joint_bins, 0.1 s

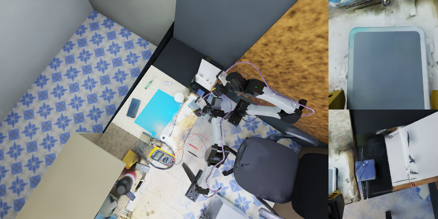R joints 2 61 57 -54 8 11, 267 -321 203, 54 -11 -83, -19 -98 1, 92. L joints -67 145 122 -48 -29 -52, 287 -172 32, 56 -8 -82, -17 -98 -3, 70. Camera 389 137 1120, 9 -14 -99, -84 -54 0

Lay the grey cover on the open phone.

128 128 128 128 128 128 255 128 128 128 128 128 128 154
